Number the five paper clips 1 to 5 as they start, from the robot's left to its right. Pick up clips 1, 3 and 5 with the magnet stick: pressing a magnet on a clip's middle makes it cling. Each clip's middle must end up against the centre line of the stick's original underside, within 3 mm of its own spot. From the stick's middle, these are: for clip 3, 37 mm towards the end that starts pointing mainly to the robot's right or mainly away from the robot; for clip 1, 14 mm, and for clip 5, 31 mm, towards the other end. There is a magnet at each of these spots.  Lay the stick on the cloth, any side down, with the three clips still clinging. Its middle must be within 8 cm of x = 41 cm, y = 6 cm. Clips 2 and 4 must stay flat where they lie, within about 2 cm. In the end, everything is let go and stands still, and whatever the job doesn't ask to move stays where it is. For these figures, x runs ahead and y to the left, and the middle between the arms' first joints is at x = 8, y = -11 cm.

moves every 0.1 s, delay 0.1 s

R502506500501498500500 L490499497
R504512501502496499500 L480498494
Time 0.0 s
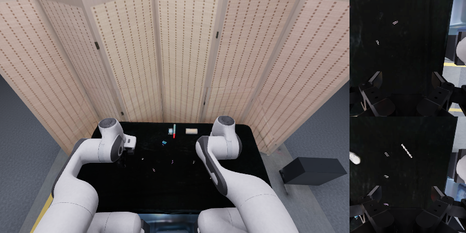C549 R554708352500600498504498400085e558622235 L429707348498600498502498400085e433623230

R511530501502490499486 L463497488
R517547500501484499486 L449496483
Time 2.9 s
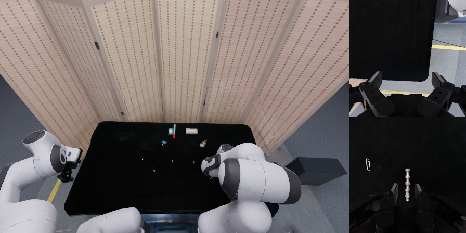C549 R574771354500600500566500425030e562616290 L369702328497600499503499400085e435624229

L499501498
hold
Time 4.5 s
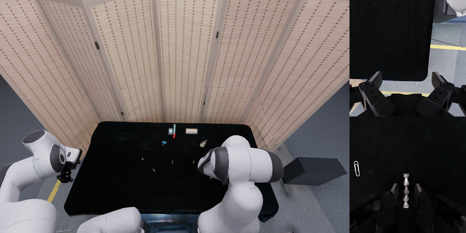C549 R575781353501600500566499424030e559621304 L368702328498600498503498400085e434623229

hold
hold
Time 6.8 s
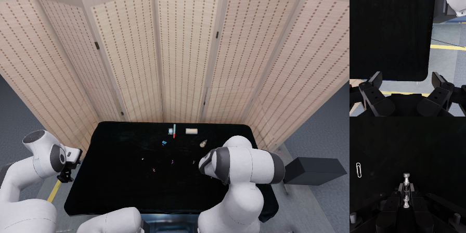C549 R576778355501600500570499429010e560620300 L368702328498600498502498400085e434623229

R481470547500464501490
R480484559499455501490
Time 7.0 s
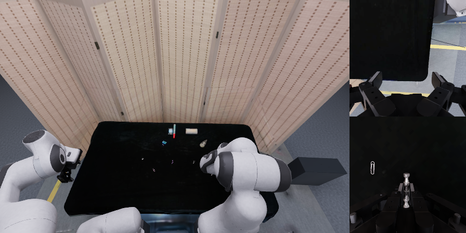C549 R573772362500600502581501441010e560618297 L368702328498600498502498400085e434623229

R482495565498451500490
R484503563497453500490
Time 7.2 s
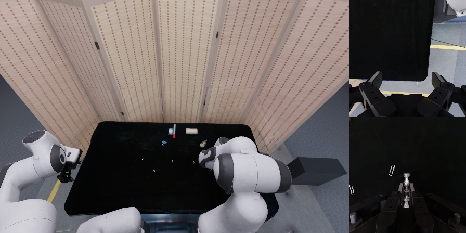C549 R570768371500600504593501463010e558619298 L368702328498600498502498400085e434623229

R485509559496456499490
R490520543496468499490
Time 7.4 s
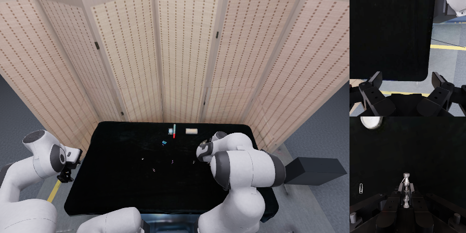C549 R567768380500600504599500486010e557620303 L368702328498600498502498400085e434623229

R495528529496478500490
R499528513496488500490
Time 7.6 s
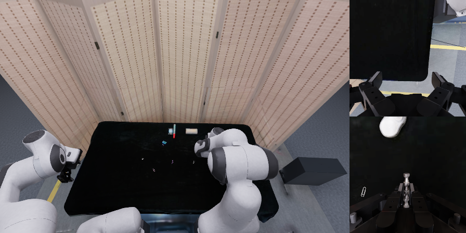C549 R565771386500600503600500500010e556623308 L368702328498600498502498400085e434623229

R501524504497494501490
R501515502498498501490
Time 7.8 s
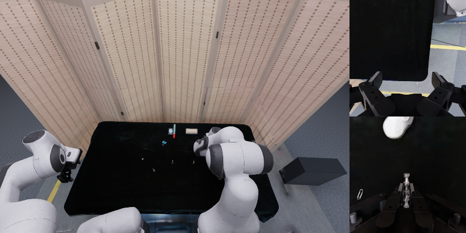C549 R565775386500600500600500504010e556625312 L368702328498600498502498400085e434623229

R500508503
R500503504
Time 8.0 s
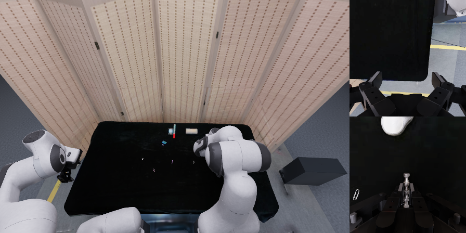C549 R566777385500600500600500505010e556626313 L368702328498600498502498400085e434623229

R499501505
R499501504
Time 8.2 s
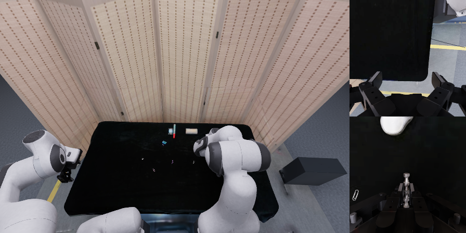C549 R566777386500600500600500505010e556626314 L368702328498600498503498400085e434623229

R500501504
R500501504
R500501503
R500501503
R499501503
R499501503
R499501503
R500501503
R500501503
R500501503
R500502503
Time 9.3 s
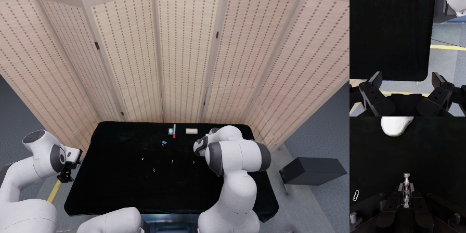C549 R566776386500600500600500505010e556626314 L368702328498600498503498400085e434623229

R500502502
R500502502
R500501502
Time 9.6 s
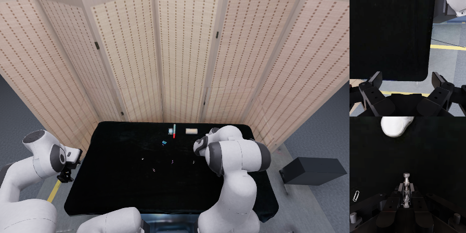C549 R566777386500600500600500505010e556626314 L368702328498600498502498400085e434623229

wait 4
R500505501
R500509501
R500514502
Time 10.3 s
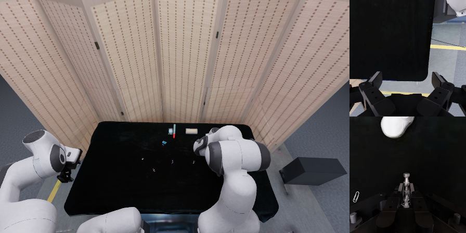C549 R565777386499600500600501505010e556627315 L368702328498600498502498400085e434623229

R500516502
R500516502
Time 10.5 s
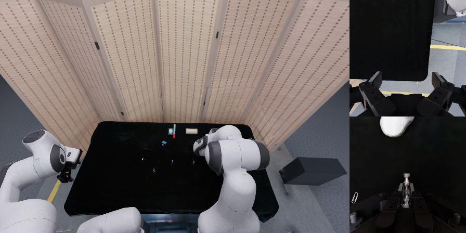C549 R565779386499600499600501505010e556628316 L368702328498600498502498400085e434623229

R501515502
R501512502
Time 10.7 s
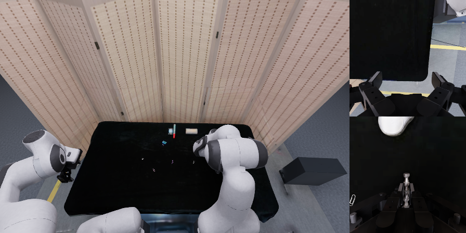C549 R565781386499600499600501505010e556629318 L368702328498600498502498400085e434623229

R501510502
R501503502
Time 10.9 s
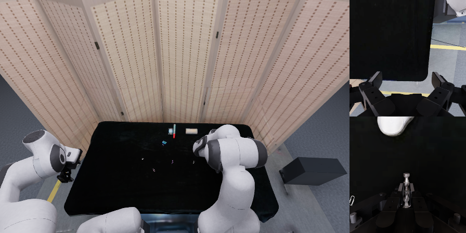C549 R565781387499600499600501505010e556629318 L368702328498600498502498400085e434623229

R501497502
R497480501
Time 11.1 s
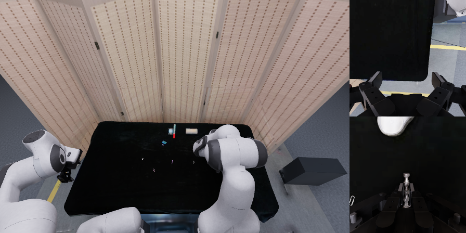C549 R565781387499600500600501505010e556629318 L368702328498600498502498400085e434623229

R494463499
R476457493
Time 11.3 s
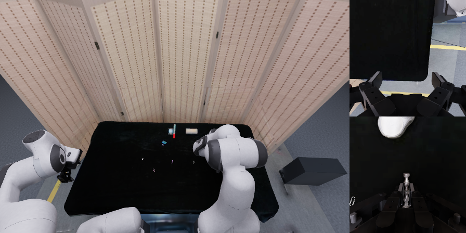C549 R565780388499600500600501505010e556628316 L368702328498600498502498400085e434623229

R459456487
R444467479499502498490
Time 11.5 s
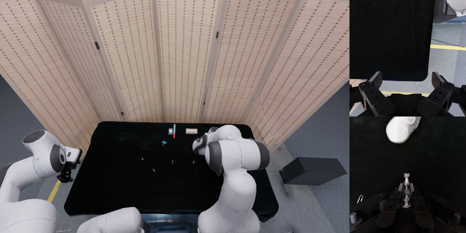C549 R561774389498600501600502506010e555626313 L368702328498600498502498400085e434623229

R436479473499503498490
R434488469499504498490
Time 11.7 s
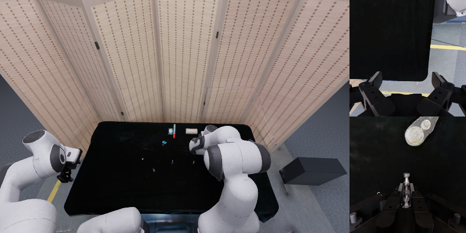C549 R551770388498600501600502505010e553624309 L368702328498600498502498400085e434623229

R435493469498504498490
R437494472499504498490
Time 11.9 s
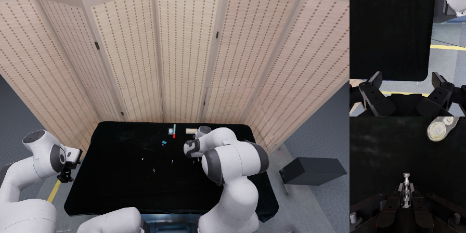C549 R539770384498600500600502504010e550623307 L368702328498600498502498400085e434623229

R439493474499504498490
R440493476500504498490
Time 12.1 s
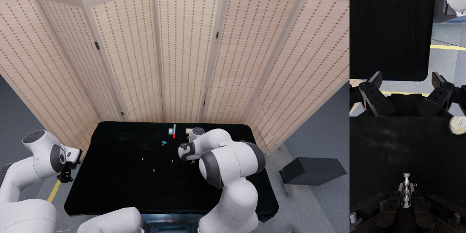C549 R529771381498600500600502503010e547623306 L368702328498600498502498400085e434623229

R440493476500504498490
R440493479500503498490
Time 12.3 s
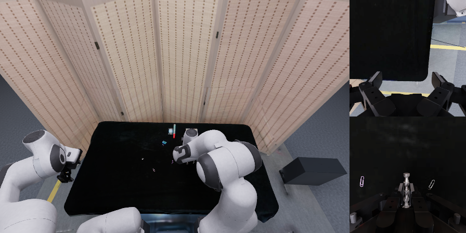C549 R519771378498600500600502502010e545623305 L368702328498600498502498400085e434623229

R439493483500503498490
R445497486501503497490
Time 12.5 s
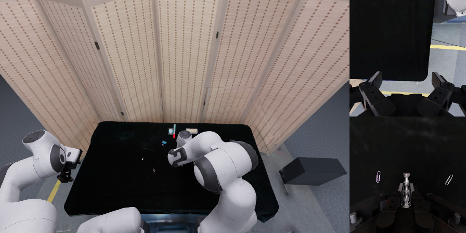C549 R509770375497600500600503502010e542623304 L368702328498600498502498400085e434623229

R451503488500504497490
R469515492499503497490
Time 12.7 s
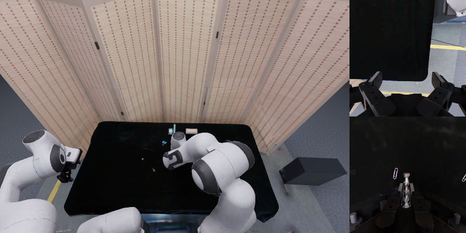C549 R500769373497600501600503501010e540623304 L368702328498600498502498400085e434623229

R483524495499503497490
R497524498500502497490
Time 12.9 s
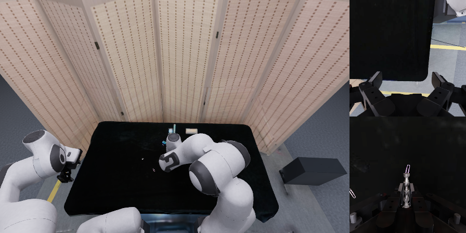C549 R495772371497600499600503500010e537624305 L368702328498600498502498400085e434623229

R503521499501502497490
R503513500501502497490
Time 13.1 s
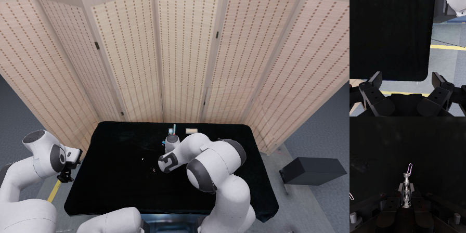C549 R495775371498600499600502500010e536626308 L368702328498600498502498400085e434623229

R503506501501502498490
R502501503502502498490
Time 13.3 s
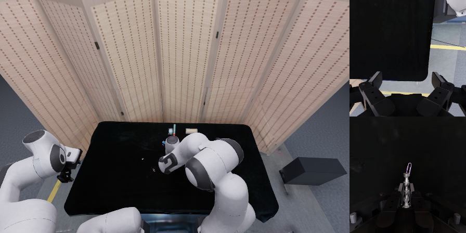C549 R496777370498600498600502499010e535627309 L368702328498600498502498400085e434623229

R502499503502501498490
R502498502502501498490
